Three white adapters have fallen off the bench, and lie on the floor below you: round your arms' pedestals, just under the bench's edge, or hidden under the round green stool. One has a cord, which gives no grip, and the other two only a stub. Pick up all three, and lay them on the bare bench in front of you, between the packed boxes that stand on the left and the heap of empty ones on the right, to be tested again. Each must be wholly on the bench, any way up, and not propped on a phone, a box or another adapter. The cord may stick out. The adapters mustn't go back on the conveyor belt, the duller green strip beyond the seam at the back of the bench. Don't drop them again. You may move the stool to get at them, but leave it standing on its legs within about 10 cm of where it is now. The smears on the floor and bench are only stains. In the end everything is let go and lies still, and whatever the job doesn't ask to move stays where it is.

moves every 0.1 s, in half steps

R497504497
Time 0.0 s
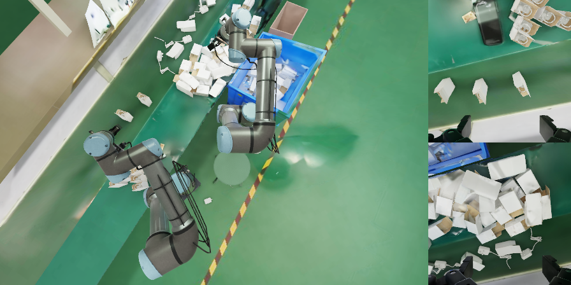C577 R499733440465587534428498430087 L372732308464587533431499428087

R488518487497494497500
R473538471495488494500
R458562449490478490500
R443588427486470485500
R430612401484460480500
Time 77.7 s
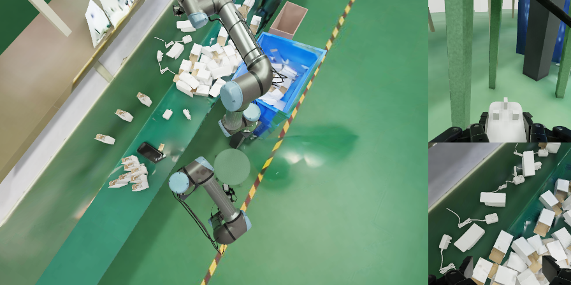C577 R463726478496591541599497515087 L526972253486548587599501515047

L431336447503482506490
L445370461503486506490
L442366467503486506490
L437360471503484506490
L432346474503482506490
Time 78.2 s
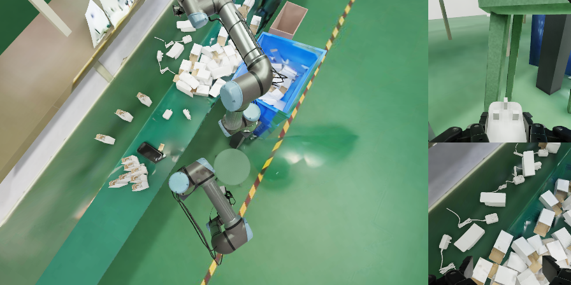C577 R463726478496591541599497515087 L517950247478546586597504523047

L424332478503480506490
L440368485503484503490
L438364489503484503490
L439358499503482503490
L435342506503480506490
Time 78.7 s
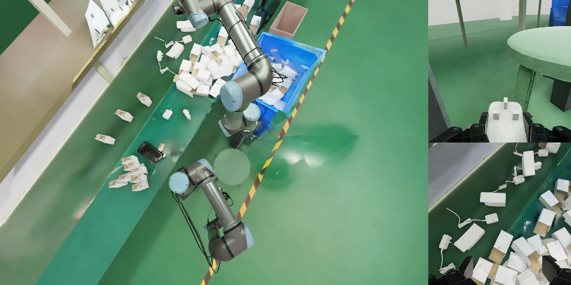C577 R463726478496591541599497515087 L507929244469544584595505532047

L433330522503476506490
L448366521503482506490
L449364534501480504490
L454362551501476504490
L452350566501474504490
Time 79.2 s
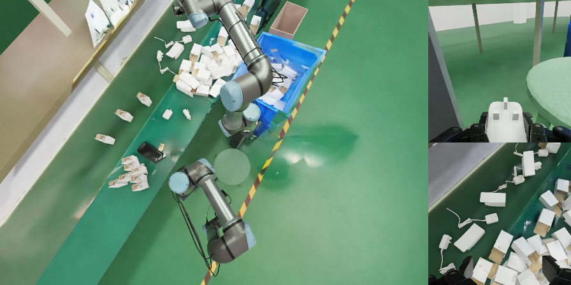C577 R463726478496591541599497515087 L499906248459543581590507542047

L452342583503470506490
L464378570501476504490
L463378578501476504490
L465376585501474504490
L461364596501472504490
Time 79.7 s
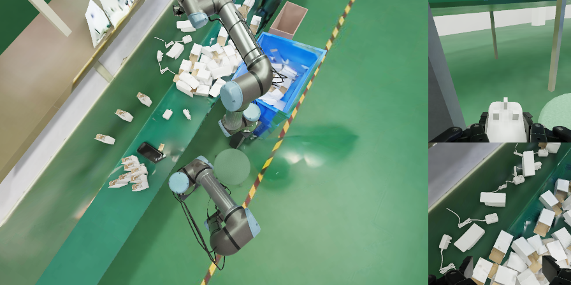C577 R463726478496591541599497515087 L493886259447541574584509554047

L458356610503470503490
L466388587501476501490
L464388591501476501490
L461386596500476500490
L458374608500474500490
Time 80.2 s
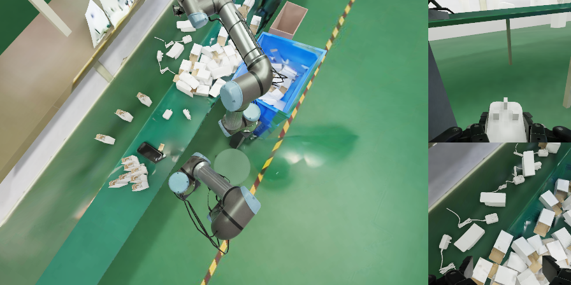C577 R463726478496591541599497515087 L488868273438540567575509565047

L452366619500472500490
L460396592500478500490
L456394596499478499490
L451392600499478499490
L447380610499476496490
